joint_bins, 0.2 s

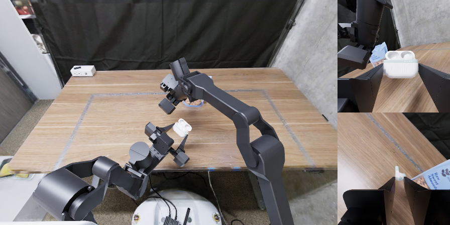R joints 29 131 123 -38 5 -25, 542 28 150, 64 25 -72, 66 -67 35, 14. L joints -28 103 23 82 14 15, 349 17 144, 74 -67 5, -63 -72 -28, 56. Camera -15 51 631, 69 0 -73, -1 -100 -1

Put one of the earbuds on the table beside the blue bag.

125 145 121 148 129 152 31 128 128 128 128 128 128 49
